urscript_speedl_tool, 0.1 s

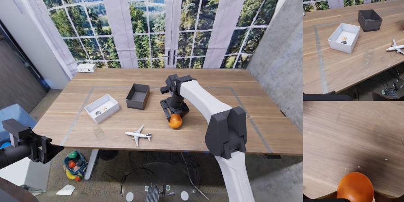R 122 581 421, -7 98 18, 94 1 33, 73. L -401 504 240, 40 50 77, 89 -2 -45, 73. Camera 637, -1 72 69, 100 1 0

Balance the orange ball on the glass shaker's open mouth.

speedl(in_tool([0.018, 0.005, -0.083, -0.02, 0.19, 0.03]), a=5) # right
rq_move(15) # right
speedl(in_tool([0.000, 0.000, 0.000, 0.00, 0.00, 0.00]), a=5) # left
rq_move(0) # left
